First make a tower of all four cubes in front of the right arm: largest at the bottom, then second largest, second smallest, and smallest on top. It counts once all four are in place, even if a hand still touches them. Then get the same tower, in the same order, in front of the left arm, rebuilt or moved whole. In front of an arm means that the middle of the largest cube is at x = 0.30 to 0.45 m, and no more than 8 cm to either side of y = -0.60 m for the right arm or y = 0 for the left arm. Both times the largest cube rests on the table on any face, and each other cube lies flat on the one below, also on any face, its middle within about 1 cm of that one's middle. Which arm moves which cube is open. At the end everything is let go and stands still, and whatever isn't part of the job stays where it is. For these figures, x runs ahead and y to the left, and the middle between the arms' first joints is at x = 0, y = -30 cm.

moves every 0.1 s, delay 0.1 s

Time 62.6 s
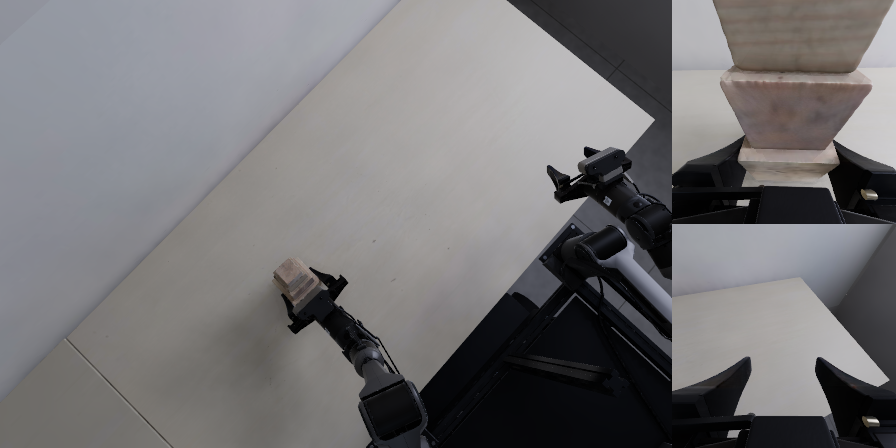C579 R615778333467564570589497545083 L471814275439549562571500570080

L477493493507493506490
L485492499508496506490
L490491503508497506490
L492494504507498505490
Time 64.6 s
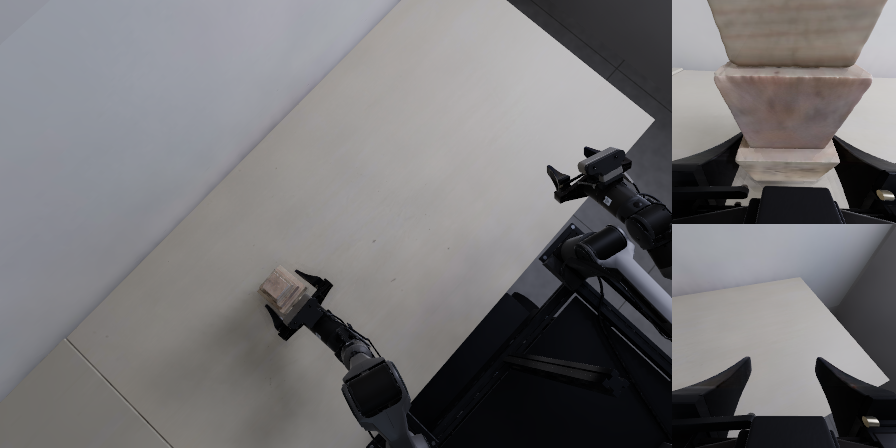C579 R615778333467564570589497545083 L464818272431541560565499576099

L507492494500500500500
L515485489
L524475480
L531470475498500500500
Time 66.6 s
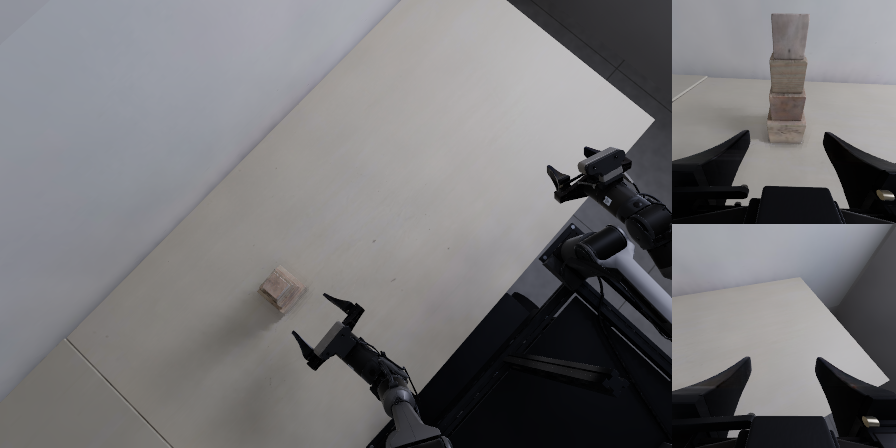C579 R615778333467564570589497545083 L481800258431541560565499576099

hold
hold
hold
hold
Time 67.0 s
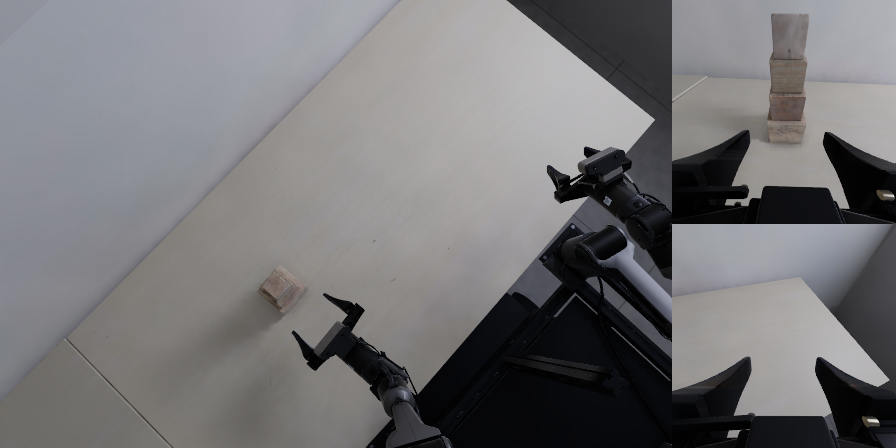C579 R615778333467564570589497545083 L481800258431541560565499576099

hold
hold
hold
hold
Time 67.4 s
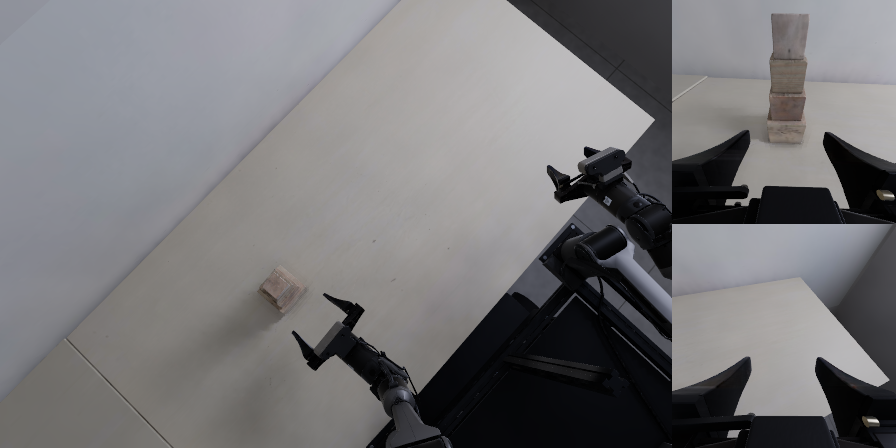C579 R615778333467564570589497545083 L481800258431541560565499576099

hold
hold
hold
hold
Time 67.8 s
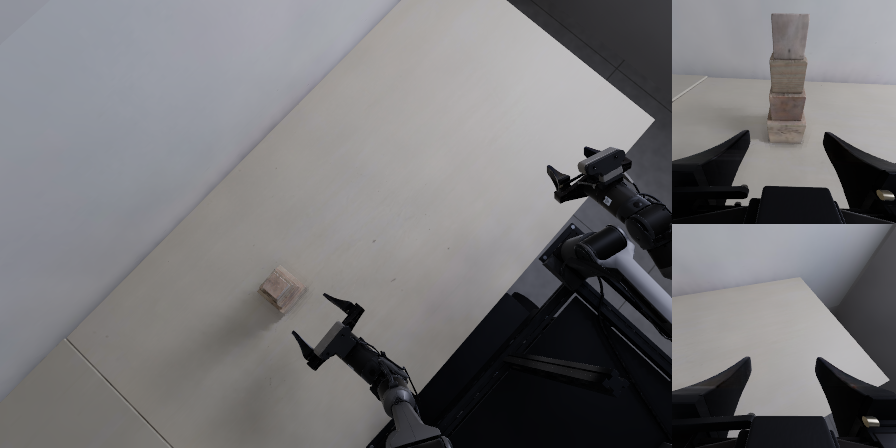C579 R615778333467564570589497545083 L481800258431541560565499576099

done
